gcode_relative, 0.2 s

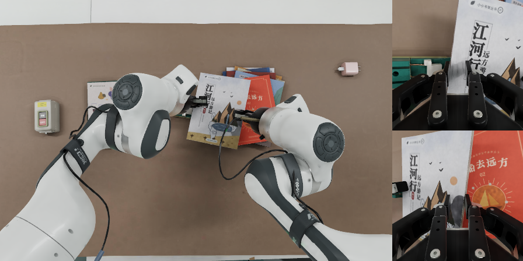R 590 -134 102, 33 28 -90, -9 -94 -33, 26. L 627 7 81, 13 -39 -91, -8 -92 38, 26. Camera 455 11 861, 11 0 -99, -1 -100 0

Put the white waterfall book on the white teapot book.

T1 G91 G1 X0.8 Y23.1 Z-0.2 A0.5 B-0.3 C0.6 S26.2
T2 G91 G1 X0.4 Y18.1 Z0.4 A0.3 B0.1 C0.5 S26.2
